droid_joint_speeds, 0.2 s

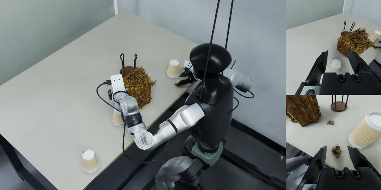R joints 11 -44 -12 -28 39 43 20, 259 -204 43, 72 35 -60, 43 -90 0, 53. L joints -44 73 1 -11 -70 64 -18, 345 171 210, 71 -50 -49, -57 -82 1, 50. Camera -321 786 1145, 44 -52 -73, -76 -65 0

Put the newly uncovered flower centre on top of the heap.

[0.00, 0.01, 0.01, 0.00, -0.01, 0.00, 0.00, 0.38, 0.00, 0.00, 0.00, 0.00, 0.00, 0.00, 0.00, 0.39]
